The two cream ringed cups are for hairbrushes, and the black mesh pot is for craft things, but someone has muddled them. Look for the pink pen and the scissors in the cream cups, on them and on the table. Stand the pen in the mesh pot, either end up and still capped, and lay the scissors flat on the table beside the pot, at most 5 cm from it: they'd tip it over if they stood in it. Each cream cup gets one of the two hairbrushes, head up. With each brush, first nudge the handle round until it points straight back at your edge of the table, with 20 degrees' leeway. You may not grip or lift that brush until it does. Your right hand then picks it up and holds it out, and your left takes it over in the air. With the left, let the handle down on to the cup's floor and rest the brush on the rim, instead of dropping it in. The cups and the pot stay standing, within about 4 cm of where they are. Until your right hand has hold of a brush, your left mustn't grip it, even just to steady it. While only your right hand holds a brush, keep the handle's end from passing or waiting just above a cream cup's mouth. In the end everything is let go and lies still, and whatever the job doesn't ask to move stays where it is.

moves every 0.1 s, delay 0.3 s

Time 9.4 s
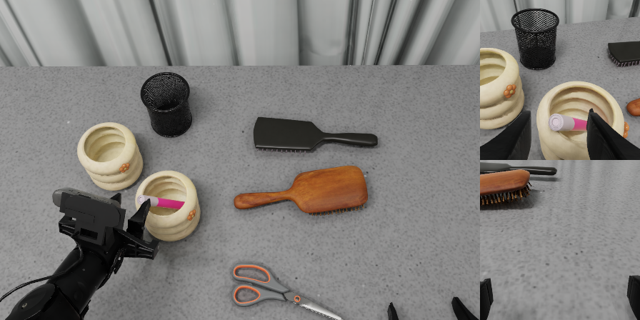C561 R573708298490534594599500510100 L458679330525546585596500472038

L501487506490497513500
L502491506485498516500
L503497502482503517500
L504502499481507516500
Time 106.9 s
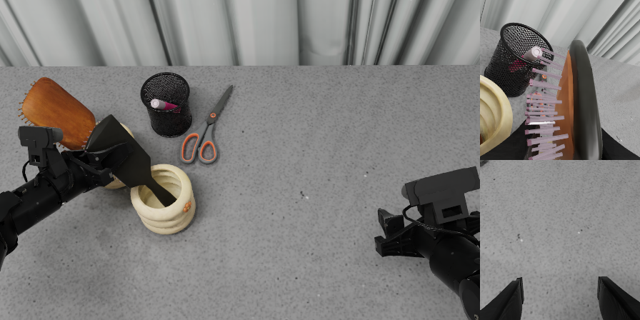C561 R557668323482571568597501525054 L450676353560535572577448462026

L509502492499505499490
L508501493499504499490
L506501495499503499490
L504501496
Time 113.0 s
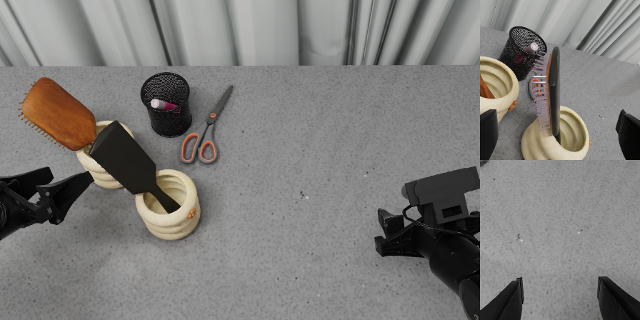C561 R557668323482571568597501525054 L437662333559536572577448462085

done
